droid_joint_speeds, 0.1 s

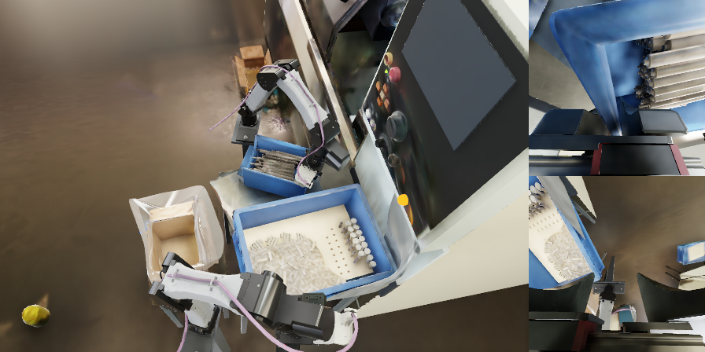R joints -10 85 109 -88 -5 -11, 268 -440 310, 46 0 -89, 3 -100 1, 87. L joints -39 116 87 -65 12 67, 266 177 49, -19 -13 -97, -95 27 14, 18. Camera 216 -602 1223, -8 53 -85, 99 15 0

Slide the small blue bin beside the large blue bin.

[0.00, 0.00, 0.00, 0.00, 0.00, 0.00, 0.00, -0.03, 0.14, 0.14, -0.18, 0.20, -0.05, 1.00]
